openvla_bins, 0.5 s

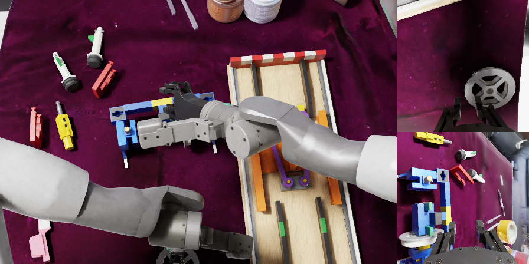R -60 -62 1008, -59 -26 77, -12 -91 -40, 33. L -37 226 1050, 0 31 95, -11 94 -31, 23. Camera 1113, 0 -32 -95

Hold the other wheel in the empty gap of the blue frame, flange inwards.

128 128 128 128 128 128 119 128 133 142 128 128 128 83
